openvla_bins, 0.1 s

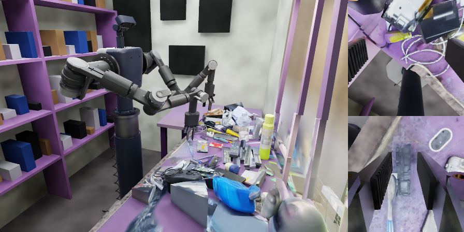R 106 145 1441, -4 85 53, 98 -6 16, 27. L 247 -57 1650, -8 93 37, 37 37 -85, 74. Camera 664, 0 -94 -34

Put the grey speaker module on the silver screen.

128 128 128 128 128 128 97 128 128 128 128 128 128 252
